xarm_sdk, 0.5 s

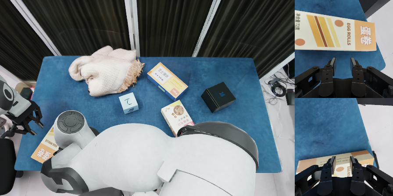R 280 320 91, -8 39 -92, -86 43 26, 30. L 350 467 93, -35 -15 -92, -87 42 26, 30. Camera 188 -13 874, 37 0 -93, 1 -100 0
right.set_servo_cartesian([280.4, 320.2, 91.0, 164.2, 17.3, -121.5])
right.set_gripper_position(301)
left.set_servo_cartesian([350.5, 467.0, 92.5, 164.0, -16.3, -111.5])
left.set_gripper_position(297)

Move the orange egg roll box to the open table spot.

right.set_servo_cartesian([281.0, 324.7, 83.1, 164.4, 17.2, -121.7])
left.set_servo_cartesian([353.7, 467.4, 83.1, 164.3, -17.1, -111.7])
left.set_gripper_position(299)
